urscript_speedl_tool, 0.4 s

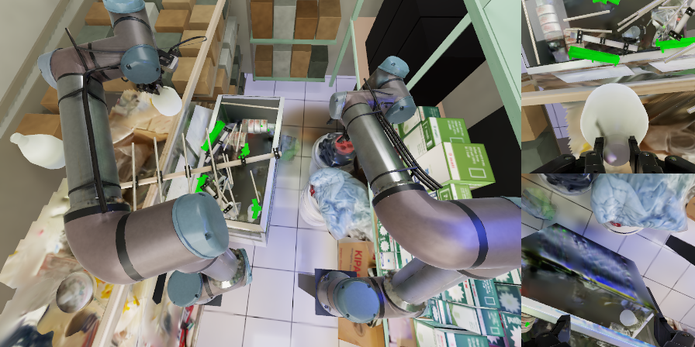R 265 780 499, -36 92 -13, 31 -1 -95, 86. L -368 569 556, -25 96 14, -30 7 -95, 28. Camera 1226, -3 92 39, 100 4 0

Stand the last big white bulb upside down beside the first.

speedl(in_tool([0.000, 0.000, 0.000, 0.00, 0.00, 0.00]), a=5) # right
rq_move(2) # right
speedl(in_tool([-0.246, 0.105, 0.046, -0.07, -0.05, -0.09]), a=5) # left
rq_move(255) # left
